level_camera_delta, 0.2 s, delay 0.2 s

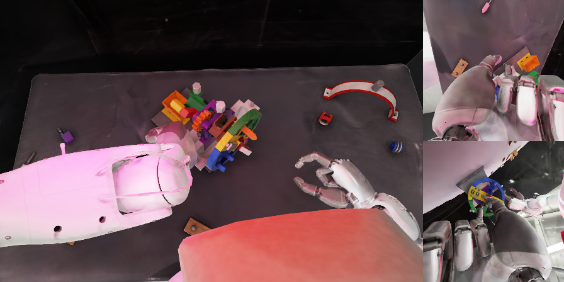R 207 691 192, -87 43 24, -17 20 -97, 22, tips -46 -79 197, -43 -107 197, -25 -78 97, -5 -81 91, 14 -87 81. L -111 623 208, -54 81 24, 54 11 84, 21, tips -45 79 195, -44 108 194, -27 76 99, -5 79 94, 13 84 84. Camera 803, 0 93 37, 100 0 0

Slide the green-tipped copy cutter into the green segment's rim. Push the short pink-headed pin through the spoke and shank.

R545537420489462463503i500500500m500500500 L413574478509499508503t500501500i500499500m500500500
